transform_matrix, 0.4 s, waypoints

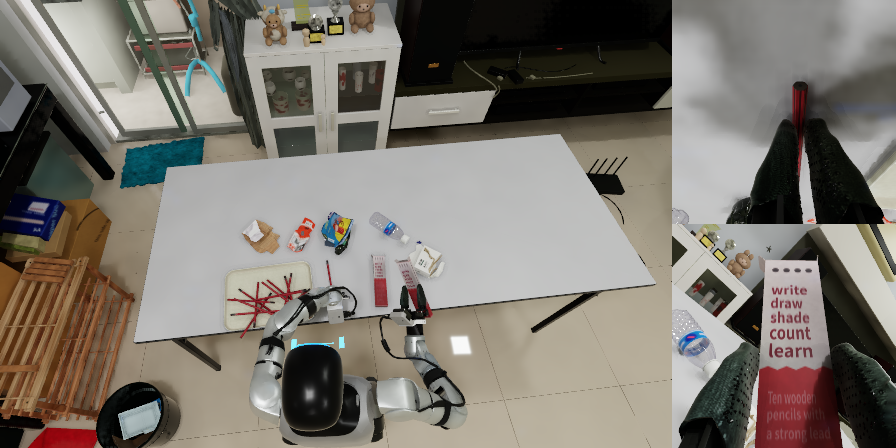R 312 -254 174, 95 -3 30, -24 -68 69, 42. L 361 -12 14, 38 -3 -93, -8 100 -6, 3. Camera -101 -13 1185, 54 -2 -84, -3 -100 0
right matrix: -0.185 -0.238 0.953 0.312 0.730 -0.683 -0.029 -0.254 0.658 0.690 0.300 0.174; gripper: 0.042
left matrix: -0.922 -0.075 0.379 0.361 -0.092 0.995 -0.027 -0.012 -0.375 -0.060 -0.925 0.014; gripper: 0.003

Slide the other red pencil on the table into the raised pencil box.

right matrix: -0.187 -0.238 0.953 0.312 0.729 -0.684 -0.028 -0.254 0.659 0.689 0.301 0.174; gripper: 0.000
left matrix: -0.930 0.012 0.368 0.340 -0.006 0.999 -0.048 -0.014 -0.368 -0.047 -0.929 0.022; gripper: 0.000
